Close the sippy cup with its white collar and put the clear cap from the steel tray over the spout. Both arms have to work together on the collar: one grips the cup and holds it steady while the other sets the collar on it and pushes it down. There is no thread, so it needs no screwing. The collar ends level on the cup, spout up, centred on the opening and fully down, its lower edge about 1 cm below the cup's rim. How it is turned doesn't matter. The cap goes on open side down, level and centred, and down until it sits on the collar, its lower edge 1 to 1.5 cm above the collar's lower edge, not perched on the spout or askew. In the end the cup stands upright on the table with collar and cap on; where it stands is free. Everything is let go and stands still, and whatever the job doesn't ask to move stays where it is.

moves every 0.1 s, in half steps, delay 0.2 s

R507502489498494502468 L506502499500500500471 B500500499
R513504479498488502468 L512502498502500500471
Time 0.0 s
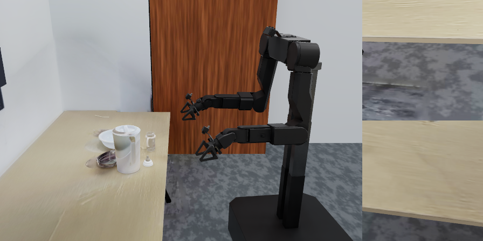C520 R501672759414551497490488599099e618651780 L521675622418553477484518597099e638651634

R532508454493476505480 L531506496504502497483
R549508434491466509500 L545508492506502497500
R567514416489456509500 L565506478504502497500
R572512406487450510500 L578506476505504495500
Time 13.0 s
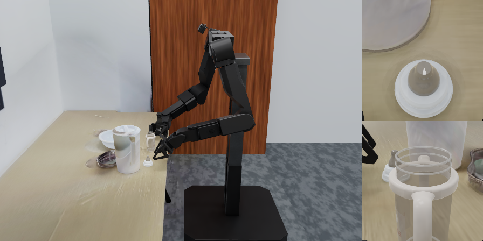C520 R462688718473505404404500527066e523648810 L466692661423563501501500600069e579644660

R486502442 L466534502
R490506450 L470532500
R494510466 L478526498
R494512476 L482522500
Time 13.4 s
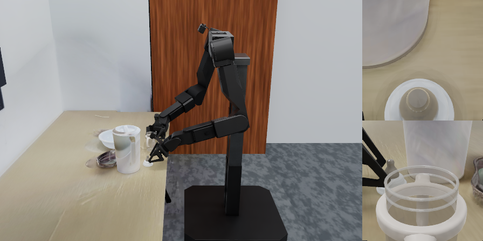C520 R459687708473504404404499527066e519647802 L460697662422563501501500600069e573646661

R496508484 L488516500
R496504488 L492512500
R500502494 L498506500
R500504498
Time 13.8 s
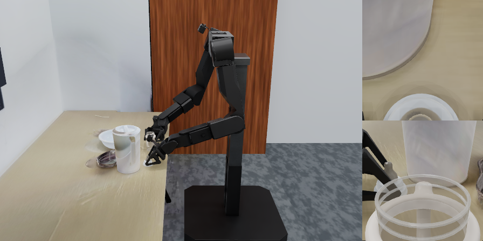C520 R458688704473504404404500527066e516646798 L457700661423563500501500600069e568647661

hold
hold
hold
hold
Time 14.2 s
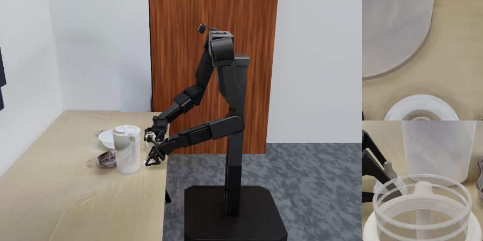C520 R457689704473505404404500527066e516646797 L456701661423564500501500600069e568647661

R500500498500500500462 L500500500500500500467
R500500500500500500462 L500500500500500500467
R500500500500500500476 L500500500500500500479
R500500500500500500490 L500500500500500500486
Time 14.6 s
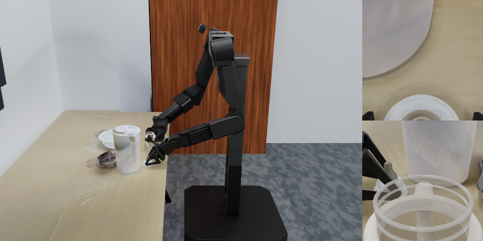C520 R457689703473505404404500527046e516646797 L456701661423563500501500600054e568647661

R500500500500500500490 L500500500500500500486
R500500500500500500490 L500500500500500500486
L500486500
L500474500
L498448514500510502490
L498426524500520502490
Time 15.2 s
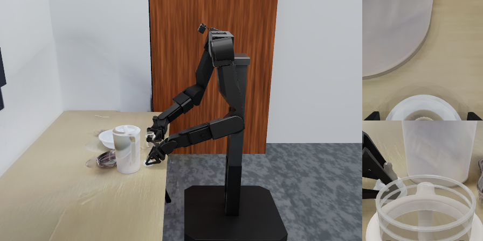C520 R457689703473505404404500527039e516646797 L456700662423564501501500600051e568647660

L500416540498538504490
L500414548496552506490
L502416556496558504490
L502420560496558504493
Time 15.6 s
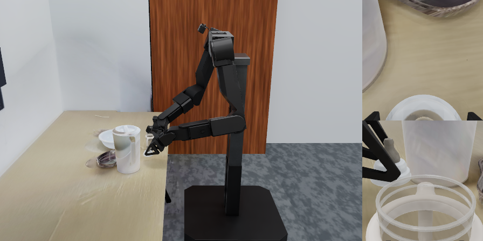C520 R457689703473505404404500527039e516646797 L456688670425564517520498598047e568645656

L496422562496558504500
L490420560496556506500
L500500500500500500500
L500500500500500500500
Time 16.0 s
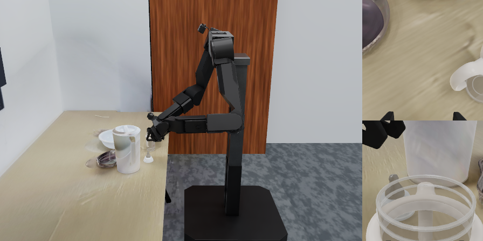C520 R457689703473505404404500527039e516646797 L458675684439564546558498581034e563639644

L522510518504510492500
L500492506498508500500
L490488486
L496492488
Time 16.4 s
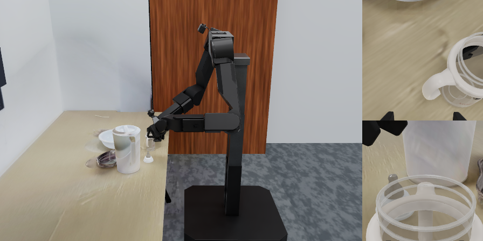C520 R457689704473505404404500527039e516646797 L459675688442564550563496578034e560638642

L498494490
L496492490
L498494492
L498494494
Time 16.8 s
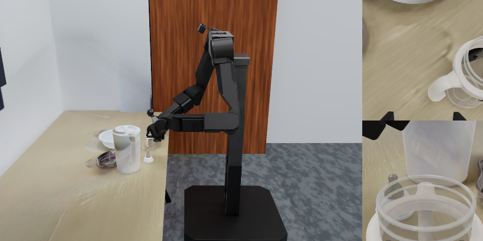C520 R457689704473505404404500527039e516646797 L458674687442565550563497578034e560638641

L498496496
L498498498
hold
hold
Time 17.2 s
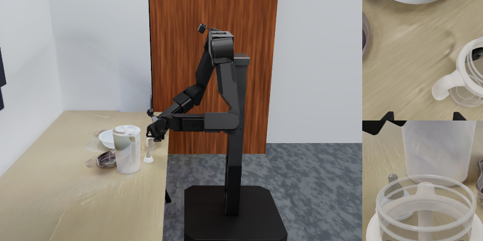C520 R457689704473505404404500527039e516646797 L458674687442565549563498578034e560637641

L502508490498498498536
L506516482496498496536
L516540462492494490523
L526560446488492484505
L534576438486490480500
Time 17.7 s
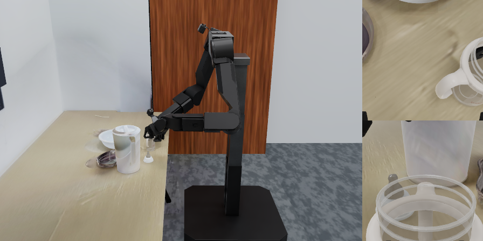C520 R457689704473505404404500527039e516646797 L458674685441565548562499578067e560637640

L538578438486490480500
L532564450490492482500
L528554458490492484500
L520540470492494490500
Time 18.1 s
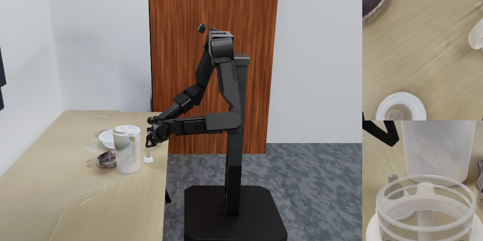C520 R457689704473505404404500527039e516646797 L462683675445574539558500581069e562635638

L520532482496496492500
L516524488498498492500
L514520490498498494500
L510516492
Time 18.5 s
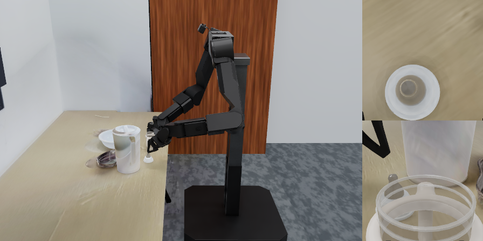C520 R457689704473505404404500527039e516646797 L464688671447578535556501583069e563634637

L510516494
L510516496
L510516496
L510512496
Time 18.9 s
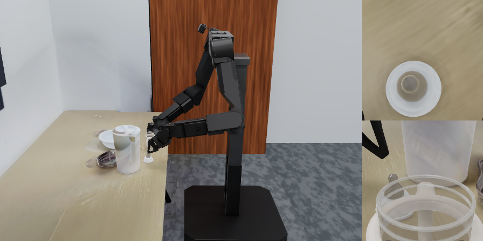C520 R457689704473505404404500527039e516646797 L464688670448578534556501583069e563634637

L508510498
L504506500
hold
hold
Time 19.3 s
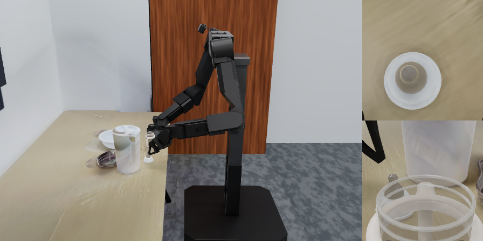C520 R457689704473505404404500527039e516646797 L465690670449579534555500583069e563634637

hold
L490510504
L480518508
L466532516
L452536526
L460540532
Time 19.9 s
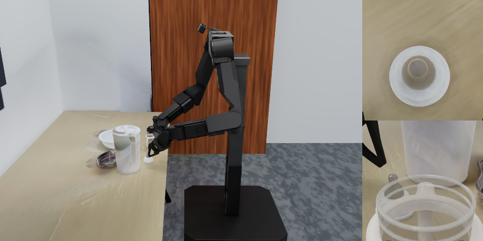C520 R457689704473505404404500527039e516646797 L465692668449580532555501584069e562634637

L474538528
L484528520
L486516518
L488506514
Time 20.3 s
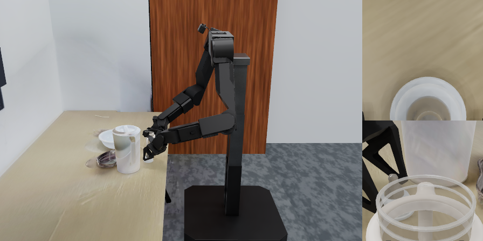C520 R457689704473505404404500527039e516646797 L458700671449580532555501584069e554638641

L492500516
L494498516
L494498516
L494498516
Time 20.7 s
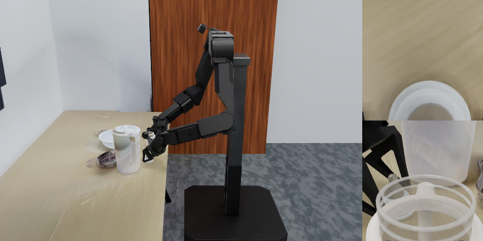C520 R457689704473505404404500527039e516646797 L457701671449580532554501584069e553638641

L494498516
L494498512
L494498506
hold
hold
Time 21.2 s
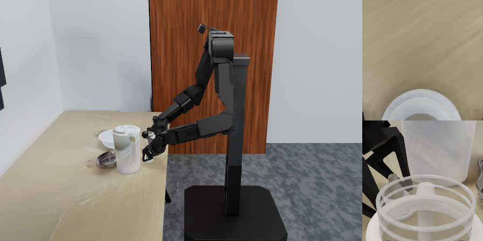C520 R457689704473505404404500527039e516646797 L456701673449579533555501584069e553639642

hold
hold
L500500500502500500467
L500500498500500500467
L500500498500500500479
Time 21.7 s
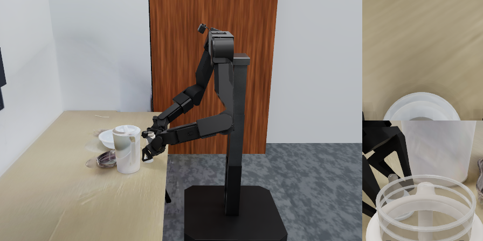C520 R457689704473505404404500527039e516646797 L456701673449579533555501583063e552639642

L500500498500500500487
L500500498500500500487
L500500498500500500487
L500488498
L500474498
L502438508500508502490
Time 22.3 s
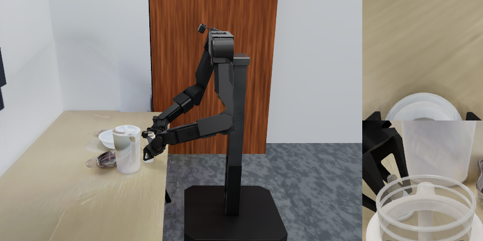C520 R457689704473505404404500527039e516646797 L456701673449579533555500583049e552638642

L500406518502516504490
L498384532498536506490
L500380546496552508490
L490384560496558510490
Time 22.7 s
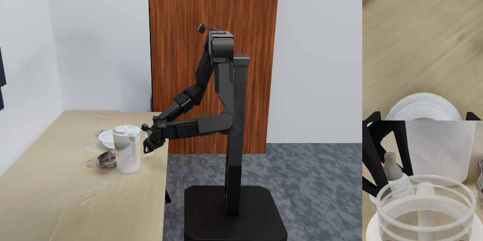C520 R457689704473505404404500527039e516646797 L458690678455580540562496578049e551637640

L488394568498558508490
L490428576498548504490
L490454580496538504490
L496478580500532502490
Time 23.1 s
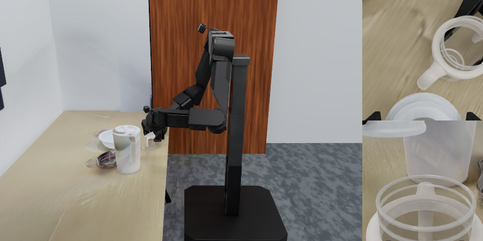C520 R457689703473505404404500527039e516646797 L457670690471579554587498549049e540631634

L494492580502528502490
L496504558502516500490
L498516532502508498490
L506524510
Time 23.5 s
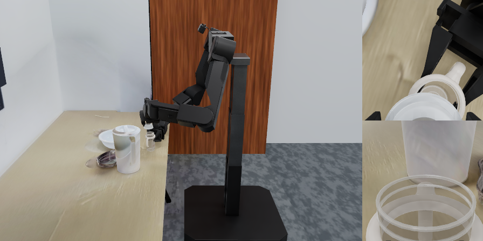C520 R457689703473505404404500527039e516646797 L455665704481579558595501530049e529630637

L506526502
L506522502
L508520502
L508514502
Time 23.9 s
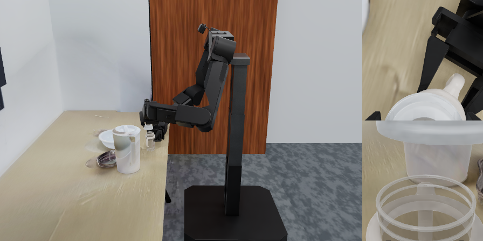C520 R457689704473505404404500527039e516646797 L455668707483579559596501528049e527631639

L508510500
L506508500
L506508500
L506506500
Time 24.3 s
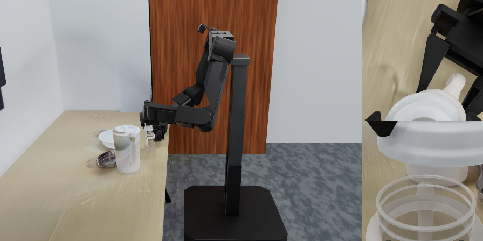C520 R457689704473505404404500527039e516646797 L455670707483579559596501527049e527632639

L504504500
L500500500
hold
hold
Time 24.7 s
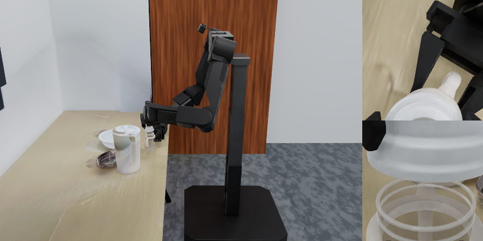C520 R457689704473505404404500527039e516646797 L456671707484579559596500527049e528632639

L500504502
L502510504
L504516506
L504516502
L502512500
L502512500
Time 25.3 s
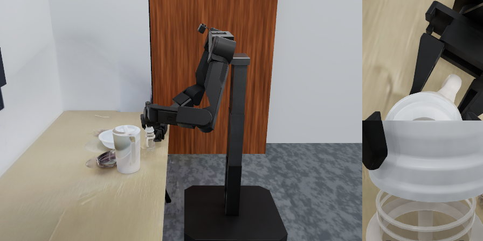C520 R457689704473505404404500527039e516646797 L457672708483579559596500527049e528633640

L502508500
L502506500
hold
hold
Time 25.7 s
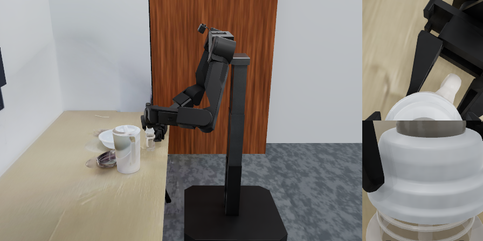C520 R457689704473505404404500527039e516646797 L457674708483579559596500527049e528633641

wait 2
L500504500
L502504500
L502506500
L502508500
L502508500
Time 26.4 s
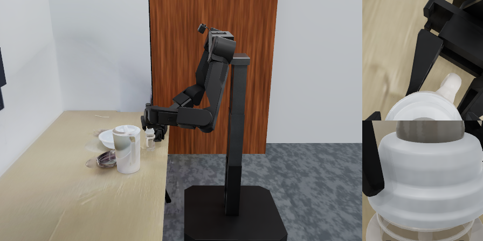C520 R457689704473505404404500527039e516646797 L457674708483579559596500527049e528633641

L502510500
L502512498
L502514500
L502516498
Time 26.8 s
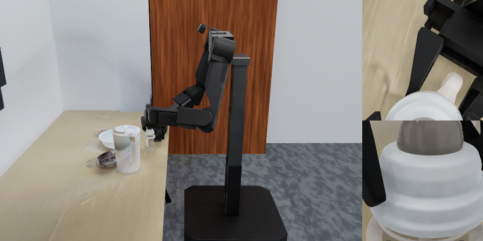C520 R457689704473505404404500527039e516646797 L457676708483579559596500527049e528634641

L502516498
L502512498
L502506498
L502504500
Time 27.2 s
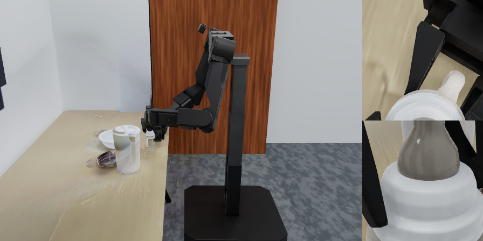C520 R457689704473505404404500527039e516646797 L457678708483579559596500527049e529634641

L502504500
L502504498
L502504498
L502504498
L502504500
L502504500
L502504498
L502504498
L502504498
hold
L502504500498500500522
L502504500498500500522
L502500500500500500517
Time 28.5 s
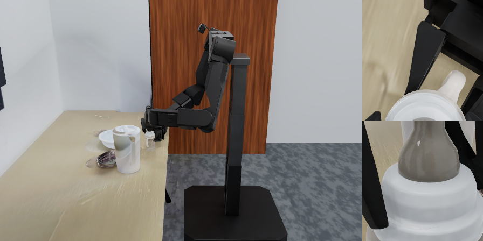C520 R457689704473505404404500527039e516646797 L457678708483579559596500527051e529634642

L496494504
L496492504
L496492502
L496494504
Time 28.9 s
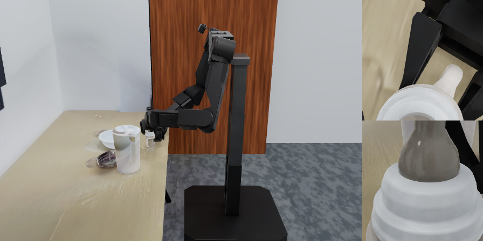C520 R457689704473505404404500527039e516646797 L458679707484580558596500527069e529634641

L498484498
L500474496
L500446486
L500424478
L482424466496494506495
L464430470496488506495
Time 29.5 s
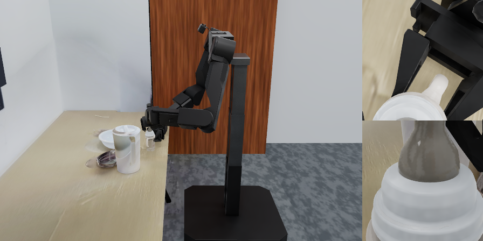C520 R457689704473505404404500527039e516646797 L459673708486579560596496527069e529634640

L432440472496472504500
L406448468494458504500
L388448470496450502500
L382450478498448502500
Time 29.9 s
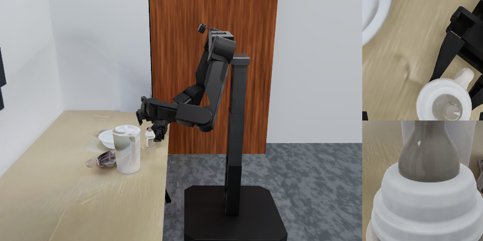C520 R457689704473505404404500527039e516646797 L450662701476581554591498542065e526630638

L380454478500448500500
L384458470500446498500
L404480468498446498500e448496536
L426500472500446498500e462500534
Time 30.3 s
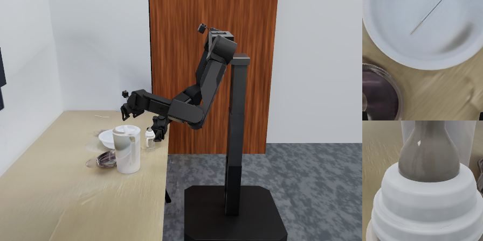C520 R457689704473505404404500527039e516646797 L427653696458582539568500573065e517631644

L460524478498448496500
L480536492500450494500
L496544500502452496500
L504554492504448494500
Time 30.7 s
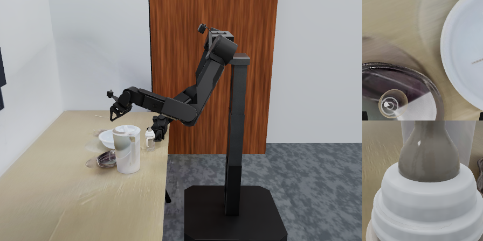C520 R457689704473505404404500527039e516646797 L413652689447583517533502594065e510632652

L512564486504448494500
L514566486502448494500
L516570486502448492500
L516572488504448492500
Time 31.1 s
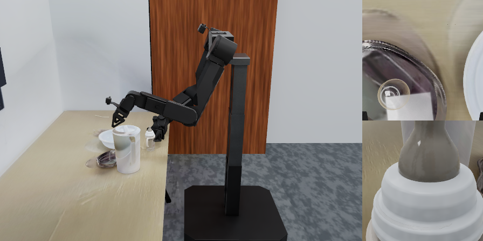C520 R457689704473505404404500527039e516646797 L413660686445583497495501600065e511639664

L516568486504450494500
L516566488502454494500
L516558488502460492500
L512550492502466492500
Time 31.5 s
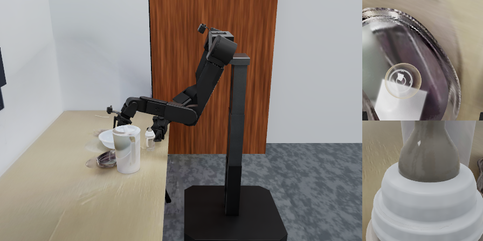C520 R457689704473505404404500527039e516646797 L415671683450584478459499591065e512643676

L502534488500476496500
L494526492500484498500
L494520490500492498500
L496520494e490494492
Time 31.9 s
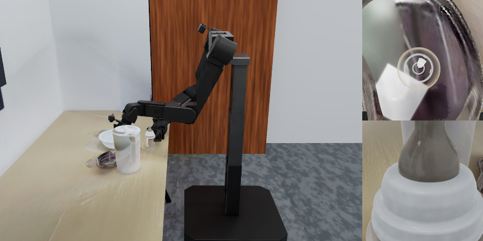C520 R457689704473505404404500527039e516646797 L417679681458586470442500581065e511643683

L496510494e492496490
L496500492
L494496488
L496496488
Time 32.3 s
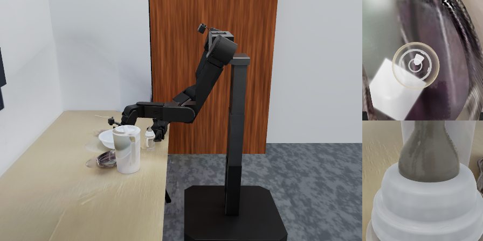C520 R457689704473505404404500527039e516646797 L417683682460587471439499579065e509643684

L496496488
L496496488
L496496490
L498498494
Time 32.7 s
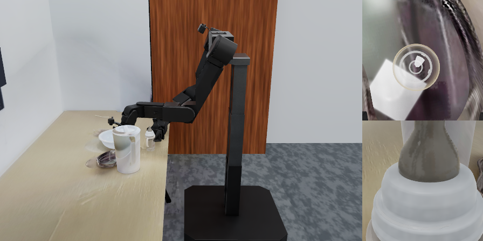C520 R457689704473505404404500527039e516646797 L417683681460587470439499579065e509643684

hold
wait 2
L498510496
L494520492
L488540486
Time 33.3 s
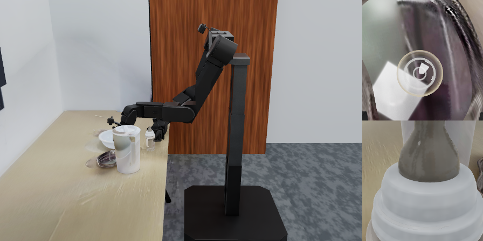C520 R457689704473505404404500527039e516646797 L416683680460586469439500579065e509642683

L484556480
L486558478502496496500
L490556484504496496500
L492546492504498496500
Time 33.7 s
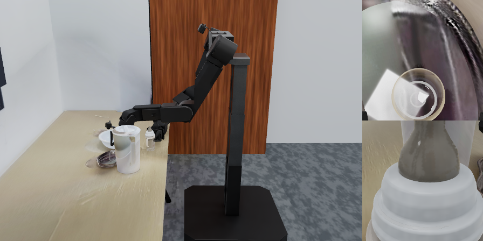C520 R457689704473505404404500527039e516646797 L412689677458585468440501580065e506641683

L494540494
L496528500
L500520500
L500512504
